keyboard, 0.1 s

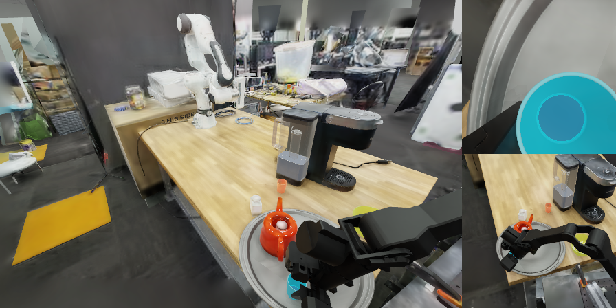R 134 491 220, -44 89 14, 29 0 96, 35. Camera 528, -2 50 87, 100 4 0

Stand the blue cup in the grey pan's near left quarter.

> x5
